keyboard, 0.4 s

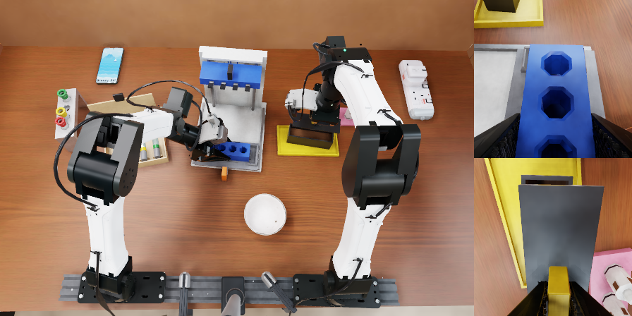R 215 773 463, -1 100 6, 16 -5 99, 12. L -31 845 408, 81 58 -7, -8 -1 -100, 42. Camera 886, 0 91 41, 100 0 0

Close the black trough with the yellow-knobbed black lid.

R> d3 f14 s2 k1 l2 x12 L> d1 r2 w1 x42
